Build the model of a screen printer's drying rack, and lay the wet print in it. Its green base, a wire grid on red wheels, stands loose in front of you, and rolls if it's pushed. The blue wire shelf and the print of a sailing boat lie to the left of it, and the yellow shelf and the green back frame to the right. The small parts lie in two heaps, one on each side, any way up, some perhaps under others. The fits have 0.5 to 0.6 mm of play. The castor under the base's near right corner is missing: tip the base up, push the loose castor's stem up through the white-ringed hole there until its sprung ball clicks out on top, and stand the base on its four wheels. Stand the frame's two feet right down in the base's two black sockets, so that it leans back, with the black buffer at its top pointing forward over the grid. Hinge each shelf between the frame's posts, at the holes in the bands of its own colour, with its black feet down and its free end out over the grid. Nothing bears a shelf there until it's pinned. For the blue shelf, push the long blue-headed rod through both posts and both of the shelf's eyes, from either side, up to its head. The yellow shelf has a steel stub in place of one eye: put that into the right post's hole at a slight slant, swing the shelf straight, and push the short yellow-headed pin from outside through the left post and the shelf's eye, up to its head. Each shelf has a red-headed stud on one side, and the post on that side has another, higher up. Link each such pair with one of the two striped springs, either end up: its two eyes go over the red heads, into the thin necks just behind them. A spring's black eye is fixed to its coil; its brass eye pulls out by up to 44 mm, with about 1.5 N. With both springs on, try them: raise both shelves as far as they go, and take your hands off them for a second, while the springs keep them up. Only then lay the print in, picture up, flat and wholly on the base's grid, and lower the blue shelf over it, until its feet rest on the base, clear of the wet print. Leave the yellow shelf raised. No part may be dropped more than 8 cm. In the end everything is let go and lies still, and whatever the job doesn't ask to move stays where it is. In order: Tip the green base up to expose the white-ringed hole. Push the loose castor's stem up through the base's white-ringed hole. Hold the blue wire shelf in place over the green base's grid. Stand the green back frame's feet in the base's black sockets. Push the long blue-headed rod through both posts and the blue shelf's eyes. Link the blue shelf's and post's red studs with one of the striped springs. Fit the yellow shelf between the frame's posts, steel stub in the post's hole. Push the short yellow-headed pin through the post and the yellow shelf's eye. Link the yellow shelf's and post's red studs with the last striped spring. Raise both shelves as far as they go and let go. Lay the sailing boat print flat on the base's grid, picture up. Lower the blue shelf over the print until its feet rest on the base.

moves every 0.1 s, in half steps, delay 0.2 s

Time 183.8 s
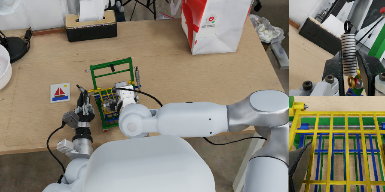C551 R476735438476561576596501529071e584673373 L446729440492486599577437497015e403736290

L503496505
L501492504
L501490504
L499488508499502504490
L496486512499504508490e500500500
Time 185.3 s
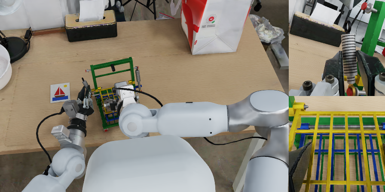C551 R476735438477561576596500529071e584673373 L449725444507496600590457492015e397731291

L499472504508504515490
L497486504e502502500
L498494502e504506499
L498496500
L498496500
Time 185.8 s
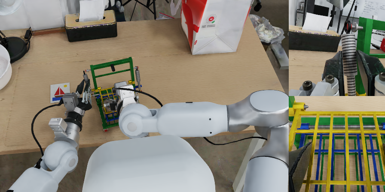C551 R476735438477561576596500529071e584673373 L449719445514495599595473485015e392726293

L498496502
L498496502
L498496502
L498496502
hold
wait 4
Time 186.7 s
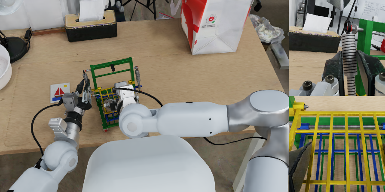C551 R476735438477561576596500529071e584673373 L449718445514494599595473485015e392726293

L500502500498502500490
L500504502494502499490
L499504504492502499490
L499500504492502501490
L501498504492502501490
L501496506494502501490
L501496504493502503490
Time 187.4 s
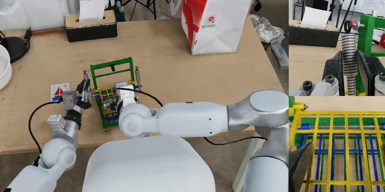C551 R476735438477561576596500529071e584673373 L449719446516499599595472485015e391725294

L502500502493502503490
L502498502
L502500502498502502490
hold
hold
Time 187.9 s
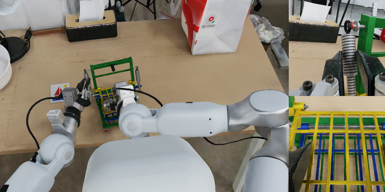C551 R476735438477561576596501529071e584673373 L450719447517505598595473485015e390724295

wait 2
L502500498500500502490
L502500498501500504490
L504500499
L504498499504502503490
L505498497503502505490
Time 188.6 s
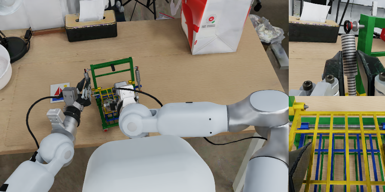C551 R476735438477561576596500529071e584673373 L450719447517505598595475484015e390723296

L505500497
L504500499501502504490
L504500499501502506490
L506500501499504506490
L506500501499504506490
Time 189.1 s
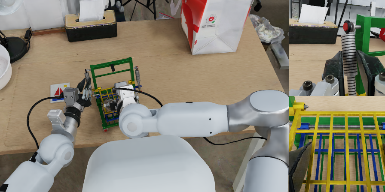C551 R476735438477561576596501529071e584673373 L450719447519504598596478483015e390723295

L504498501
hold
hold
hold
hold
L504502499
